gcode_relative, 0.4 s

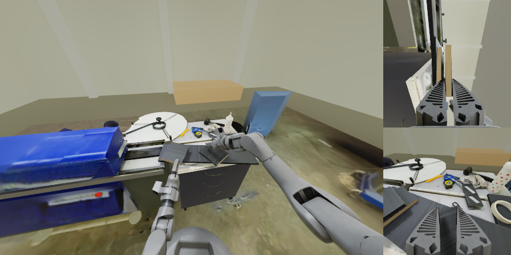R 689 -104 102, 69 27 -67, 37 -93 0, 53. L 525 128 77, 100 -5 0, 0 0 100, 19. Base. Camera 55 23 682, 82 2 -57, 3 -100 1

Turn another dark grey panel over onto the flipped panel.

T1 G91 G1 X27.2 Y17.2 Z-20.2 A-2.0 B4.9 C6.3 S60.0
T2 G91 G1 X0.1 Y1.8 Z-14.6 A0.0 B0.1 C0.1 S46.6
